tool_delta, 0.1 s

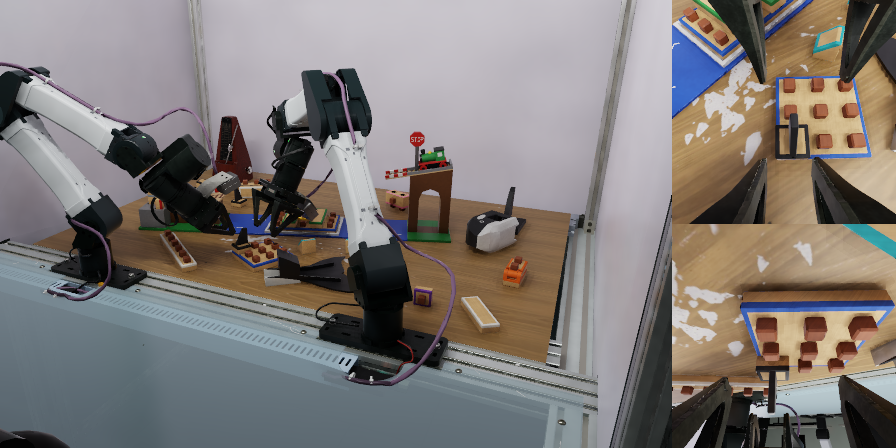R -149 439 1101, -41 87 -29, 58 0 -81, 67. L -229 429 1064, 58 71 41, 59 -1 -81, 28. Camera 503, 0 37 93, 100 0 0

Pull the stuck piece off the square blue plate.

R501504515500500499499 L500500500500500500499
